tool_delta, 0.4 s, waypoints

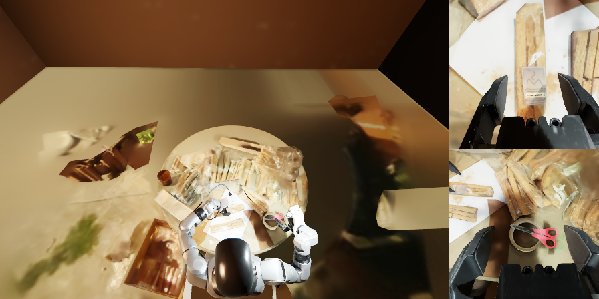R 320 914 316, -35 60 72, 91 3 41, 84. L 44 1047 400, 51 84 18, 31 1 -95, 60. Camera 1100, 2 77 63, 100 -2 0

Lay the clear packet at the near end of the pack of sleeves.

R500500500 L477577472494487506507
